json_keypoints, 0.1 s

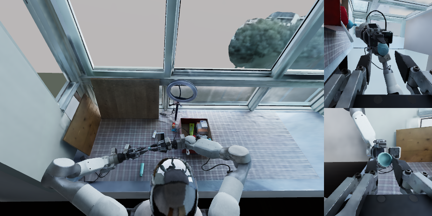R 420 103 229, -20 98 4, 98 20 -8, 24. L 413 136 221, 25 -95 20, 4 21 98, 38. Camera -58 46 1199, 66 -2 -75, 0 -100 3
{"right": {"points": [443.4, -14.7, 223.9, 398.6, 98.5, 230.9, 441.1, 107.2, 227.3]}, "left": {"points": [382.8, 249.9, 197.5, 414.4, 142.6, 249.7, 412.3, 130.2, 193.1]}}

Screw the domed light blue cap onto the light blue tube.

{"right": {"points": [443.5, -14.7, 223.7, 409.8, 100.8, 229.9, 429.9, 104.9, 228.2]}, "left": {"points": [383.8, 231.3, 202.6, 415.3, 124.0, 254.5, 413.3, 111.6, 199.1]}}
